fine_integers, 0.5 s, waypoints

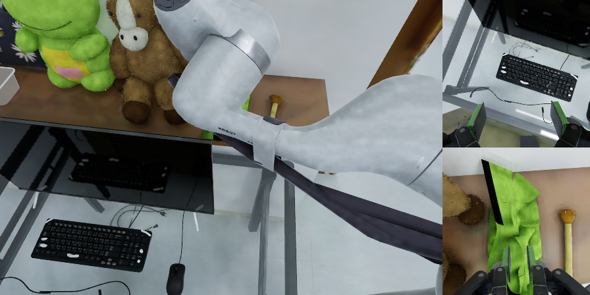R 558 -147 86, 36 -31 -88, -43 -89 14, 26. L 353 442 -5, 47 -1 -88, 0 -100 1, 88. Camera 69 -15 557, 56 -13 -82, -22 -97 0
55802,-14696,8633,27734,-5898,6287,2566,35281,44244,-482,30376,66,7670,8759

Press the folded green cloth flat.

55507,-14742,8611,27677,-5725,6380,2588,35280,44245,-479,30376,65,7671,8760
